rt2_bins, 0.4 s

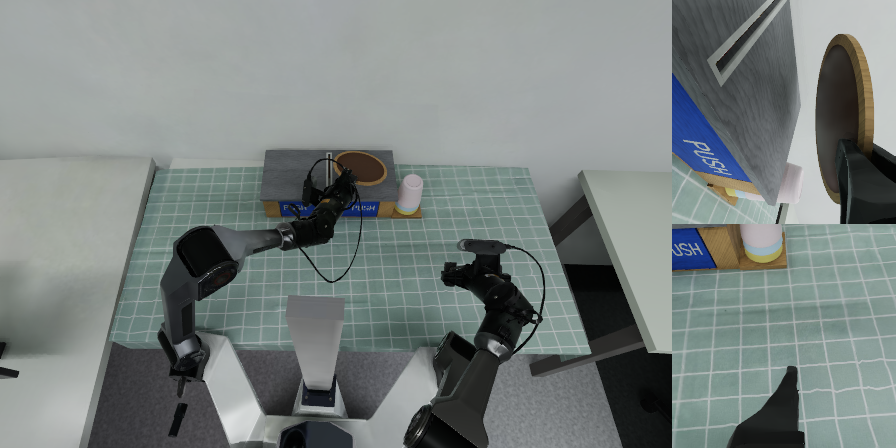R 189 -326 163, 64 -1 -77, -1 -100 0, 70. L 421 -60 185, 88 -38 -28, 24 -15 96, 5. Camera -162 -24 914, 52 0 -85, 3 -100 2

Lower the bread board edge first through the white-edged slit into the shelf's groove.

0 128 127 129 127 126 128 77 135 136 150 156 128 88 255
